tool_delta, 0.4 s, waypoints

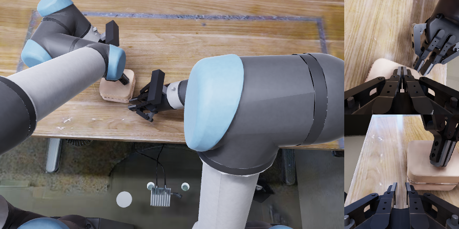R -107 860 369, -78 61 10, 13 0 99, 15. L -139 813 433, 48 84 -24, 13 -34 -93, 1. Camera 889, 1 93 36, 100 -1 0

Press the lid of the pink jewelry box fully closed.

R504498484500500500500 L506505488500500500499
